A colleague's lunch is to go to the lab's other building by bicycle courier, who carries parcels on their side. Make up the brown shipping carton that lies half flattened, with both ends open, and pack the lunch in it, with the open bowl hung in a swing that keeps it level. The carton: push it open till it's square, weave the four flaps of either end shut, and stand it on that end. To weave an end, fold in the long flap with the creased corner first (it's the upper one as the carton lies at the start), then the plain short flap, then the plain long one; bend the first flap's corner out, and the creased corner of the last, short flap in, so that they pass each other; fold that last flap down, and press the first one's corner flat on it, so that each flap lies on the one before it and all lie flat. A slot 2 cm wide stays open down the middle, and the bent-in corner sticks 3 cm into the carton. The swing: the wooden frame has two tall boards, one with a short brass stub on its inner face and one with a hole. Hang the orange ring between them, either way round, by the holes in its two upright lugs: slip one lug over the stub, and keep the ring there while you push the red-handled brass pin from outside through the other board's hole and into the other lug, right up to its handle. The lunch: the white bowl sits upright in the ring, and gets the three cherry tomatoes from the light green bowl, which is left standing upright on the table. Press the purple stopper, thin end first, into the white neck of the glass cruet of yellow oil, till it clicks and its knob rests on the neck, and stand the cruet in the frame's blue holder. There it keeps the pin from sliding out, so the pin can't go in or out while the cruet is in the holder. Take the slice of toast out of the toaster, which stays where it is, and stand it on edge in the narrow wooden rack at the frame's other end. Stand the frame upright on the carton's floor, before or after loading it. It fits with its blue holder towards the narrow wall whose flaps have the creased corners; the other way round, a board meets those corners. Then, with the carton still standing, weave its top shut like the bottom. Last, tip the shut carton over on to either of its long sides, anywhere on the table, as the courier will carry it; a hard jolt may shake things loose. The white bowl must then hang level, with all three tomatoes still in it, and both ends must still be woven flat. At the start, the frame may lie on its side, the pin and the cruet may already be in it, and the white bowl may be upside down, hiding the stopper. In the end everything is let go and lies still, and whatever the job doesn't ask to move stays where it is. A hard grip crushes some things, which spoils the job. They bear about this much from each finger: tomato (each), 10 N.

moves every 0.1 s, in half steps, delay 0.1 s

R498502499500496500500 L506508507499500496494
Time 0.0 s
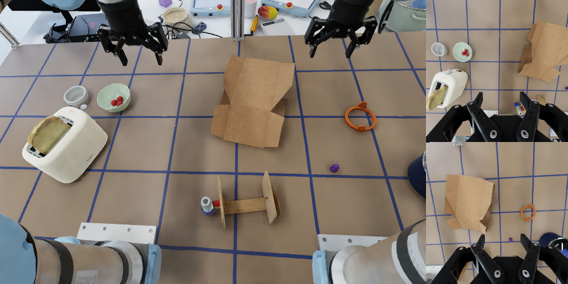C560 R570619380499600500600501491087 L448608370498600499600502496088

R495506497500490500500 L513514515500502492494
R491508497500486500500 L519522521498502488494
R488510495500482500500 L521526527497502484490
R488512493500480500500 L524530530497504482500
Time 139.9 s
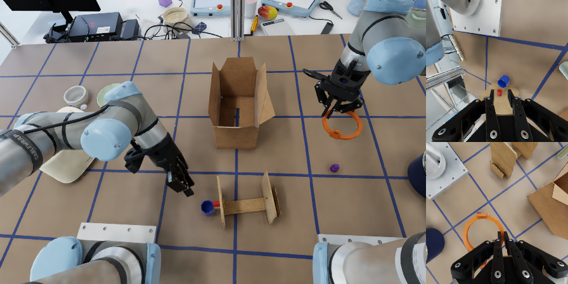C560 R573651355491599489422500562010 L473663304538581456493550586036

R475476480500504500490
R473474479500506500490
R470472478500506500490
R470470478500506500490
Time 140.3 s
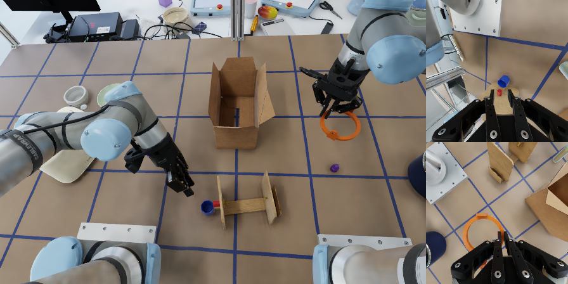C560 R570648353491599489423500564010 L473663304538581456493550586036

R468470476500506500490
R468470476500506500490
R468470476500508500490
R476476482
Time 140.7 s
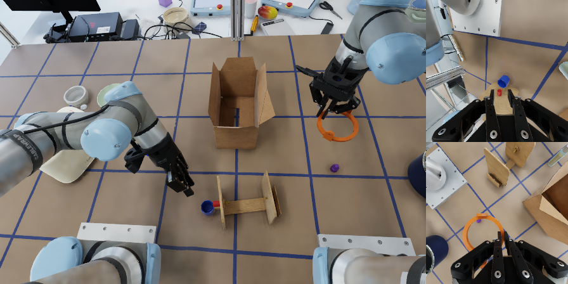C560 R566644350491599490425500566010 L473663304538581456493550586036

R476476482
R475476480498506501490
R473474479
R470472478498506501490
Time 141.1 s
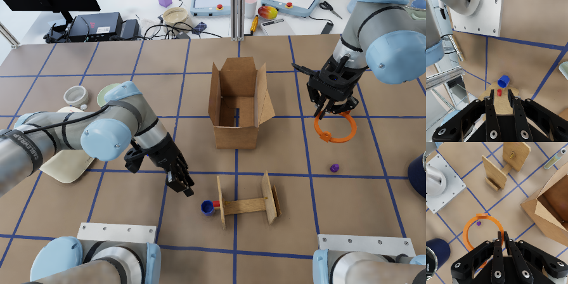C560 R563641348491599490427500568010 L473663304538581456493550586036

R470472476500506500490
R468472476500506500490
R468472476500508500490
R468470476500508500490
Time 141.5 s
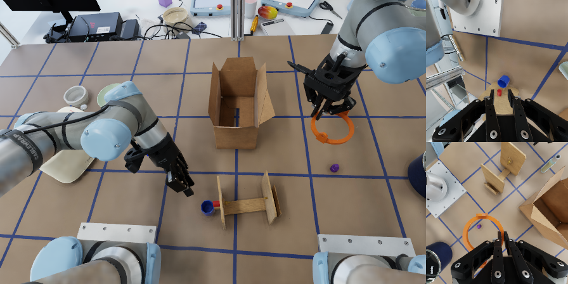C560 R560638346490599490428500570010 L473663304538581456493550586036

R475478480
R473482481
R472486477500506500490
R468486476
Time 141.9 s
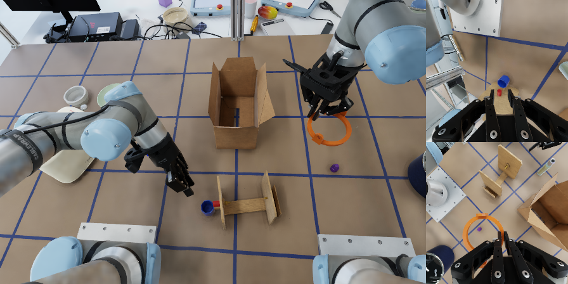C560 R556635343490599490430500572010 L473663304538581456493550586036

R465486473498506501490
R462488472498506501490
R462490470498508501490
R462490470498508501490
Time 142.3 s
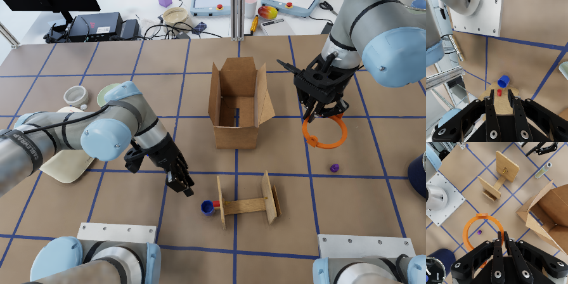C560 R552633340490599491432500573010 L473663304538581456493550586036

R462490470500508500490
R461494468500506500490
R461496468500506500490
R461498468498506501490
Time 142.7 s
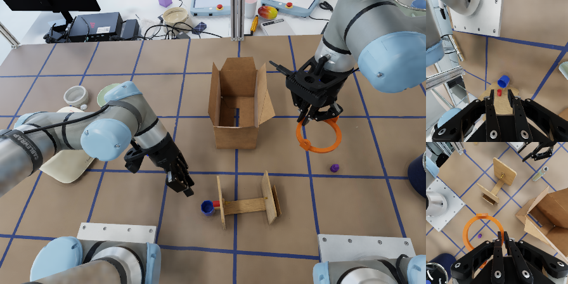C560 R547631337489599491434500575010 L473663304538581456493550586036

R459500468498506501490
R460502470498508501490
R459502468498508501490
R459504468500508500490
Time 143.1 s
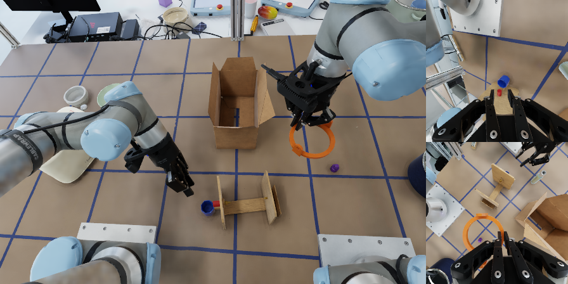C560 R543631333489599491436500577010 L473663304538581456493550586036

R459504468500506500490
R470504476
R470502476500504500490
R470502476500506500490
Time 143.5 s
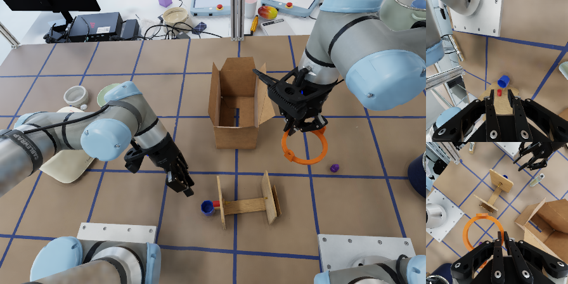C560 R538631330489599492438500579010 L473663304538581456493550586036

R467502472498506501490
R462502472498506501490
R462504470498506501490
R460504470500506500490
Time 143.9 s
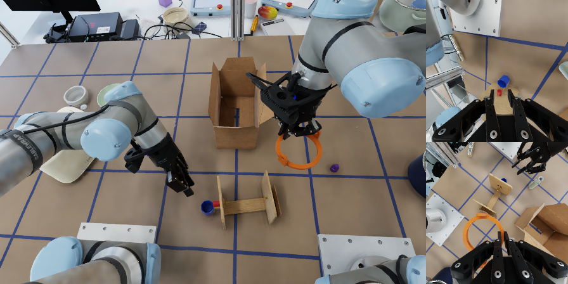C560 R534631327488599492440500580010 L473663304538581456493550586036

R459504468500506500490
R459504468499508498490
R470502476
R470506476498506499490
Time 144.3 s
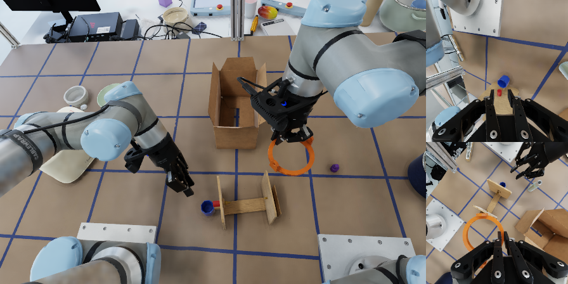C560 R529631324488599492443499582010 L473663304538581456493550586036

R470510476498506501490
R467512474498506501490
R465516473500506500490
R464516471500506500490
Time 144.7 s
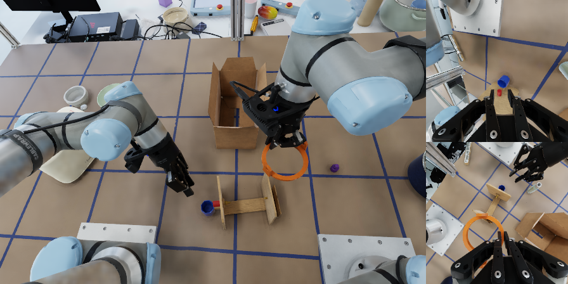C560 R525632321488599492445500583010 L473663304538581456493550586036

R462518470500508500490
R462518470500508500490
R464518471498508501490
R467522472498508501490
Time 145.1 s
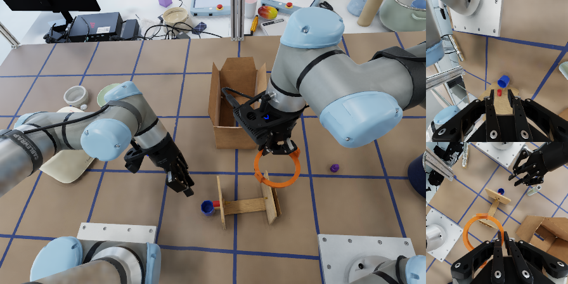C560 R521633317488599493447499585010 L473663304538581456493550586036

R469528474498506499490
R470534476498506499490
R472538477499506498490
R473540479499506498490
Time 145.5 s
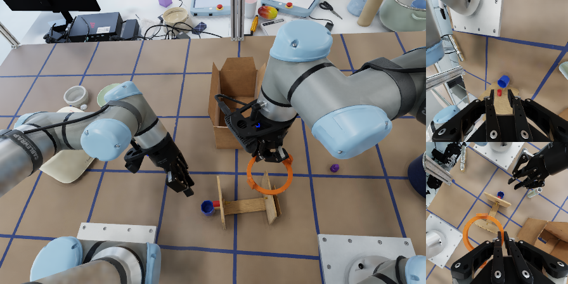C560 R517636315488599493450500586010 L473663304538581456493550586036

R473542479500506500490
R473542479500508500490
R475540478498508501490
R480532483498506501490
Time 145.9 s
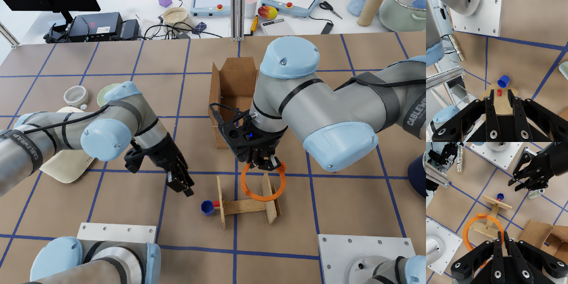C560 R514641312487599494452499588010 L473663304538581456493550586036

R481530485
R483530484498504499490
R483530486
R483530486499504498490
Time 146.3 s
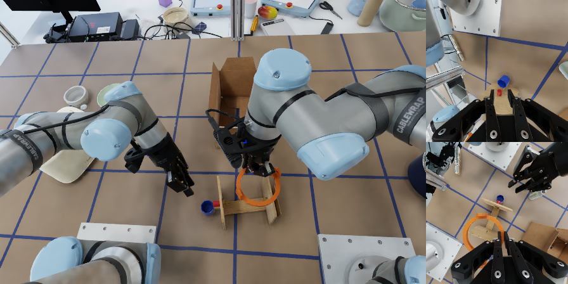C560 R511644311487599494454500589010 L473663304538581456493550586036

R485528486
R486528488500504500490
R488526489
R488524489498504501490
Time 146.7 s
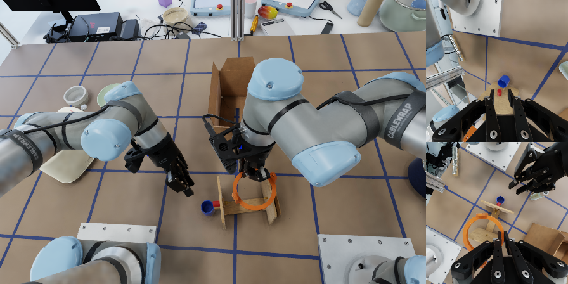C560 R509647309487599494455499589010 L473663304538581456493550586036

R491522490
R491520490
R491518492
R493516492499502498490
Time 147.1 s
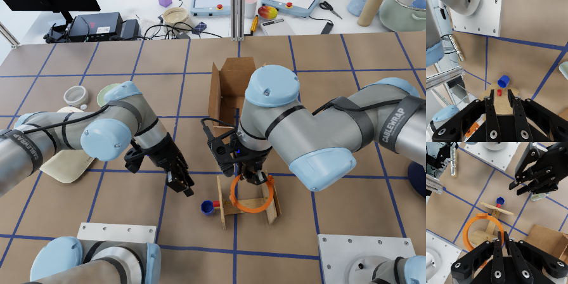C560 R508649308487599494456499590010 L473663304538581456493550586036

R493514492
R494514493
R496514493
R496512495500502500490
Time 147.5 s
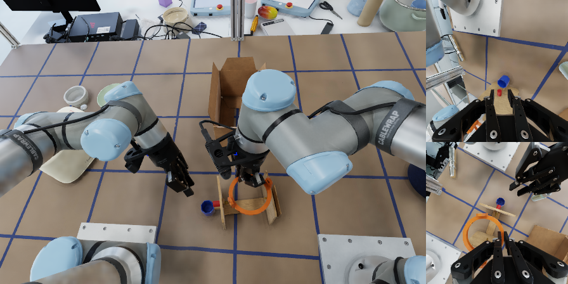C560 R507650308487599494457499590010 L473663304538581456493550586036

R496512495
R496512495
R496512495
R496512495498502499490
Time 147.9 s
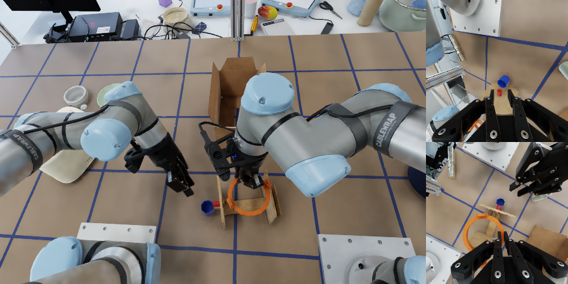C560 R507651307487599495457499590010 L473663304538581456493550586036

R496512495
R496510495
R496510495
R496510495
